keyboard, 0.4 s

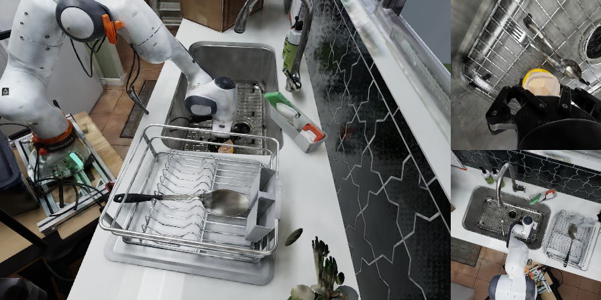R -2 842 714, 0 100 1, 81 0 59, 77. Camera 895, 0 76 65, 100 0 0

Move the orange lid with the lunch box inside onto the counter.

> a1 r17 w1 x43
